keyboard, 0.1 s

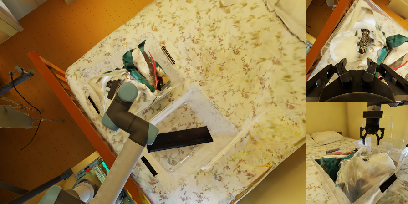R -146 958 157, -19 98 9, 34 -2 94, 68. Camera 1301, 0 99 13, 100 0 0

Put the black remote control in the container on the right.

> a19 f1 w16 e1
